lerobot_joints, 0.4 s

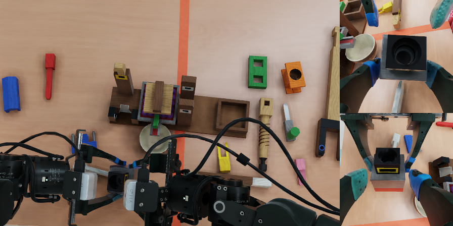R joints 12 29 -69 94 -4 15 -13, 162 69 104, 22 77 -60, 96 -5 28, 47. L joints -11 -40 52 53 29 -23 -59, 176 99 56, 7 -89 -44, -96 6 -28, 48. Camera 44 4 914, 29 1 -96, 3 -100 0
{"right_j1.pos": 11.6, "right_j2.pos": 28.6, "right_j3.pos": -68.7, "right_j4.pos": 94.3, "right_j5.pos": -3.8, "right_j6.pos": 15.5, "right_j7.pos": -13.3, "right_grip.pos": 51, "left_j1.pos": -10.6, "left_j2.pos": -40.2, "left_j3.pos": 52.4, "left_j4.pos": 52.8, "left_j5.pos": 28.7, "left_j6.pos": -22.5, "left_j7.pos": -58.6, "left_grip.pos": 52}

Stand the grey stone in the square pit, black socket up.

{"right_j1.pos": 11.8, "right_j2.pos": 24.8, "right_j3.pos": -68.9, "right_j4.pos": 89.6, "right_j5.pos": -5.5, "right_j6.pos": 15.1, "right_j7.pos": -11.7, "right_grip.pos": 53, "left_j1.pos": -10.6, "left_j2.pos": -40.3, "left_j3.pos": 52.5, "left_j4.pos": 52.9, "left_j5.pos": 28.6, "left_j6.pos": -22.5, "left_j7.pos": -58.5, "left_grip.pos": 3}
